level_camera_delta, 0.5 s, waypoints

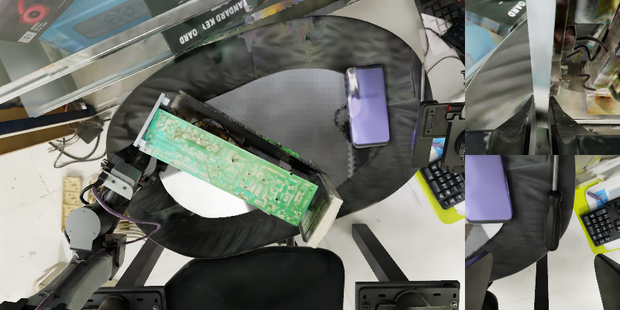R 297 646 -84, -1 94 33, 100 -1 7, 86. L -189 742 -96, 50 14 86, 86 1 -50, 9. Camera 784, -6 98 -18, 100 6 0

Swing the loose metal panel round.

R500500500500500500501 L502498505501502500493
